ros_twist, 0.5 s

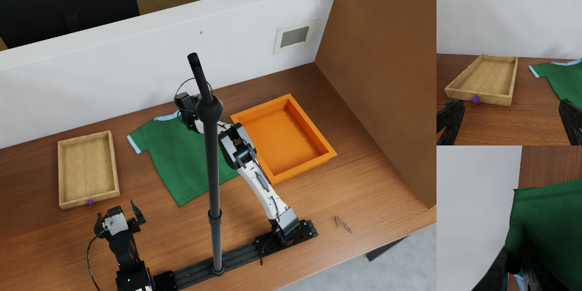R 673 -155 57, 79 -41 -45, -53 -9 -84, 11. L 242 257 165, 99 4 -11, 5 -100 4, 101. Camera -263 95 1187, 51 -19 -84, -35 -94 0

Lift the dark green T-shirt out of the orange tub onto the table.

right_twist: {linear: {x: 0.001, y: 0.000, z: -0.002}, angular: {x: 0.00, y: 0.01, z: 0.00}}
right_gripper: {position: 0.000}
left_twist: {linear: {x: 0.000, y: 0.000, z: 0.000}, angular: {x: 0.00, y: 0.00, z: 0.00}}
left_gripper: {position: 0.101}
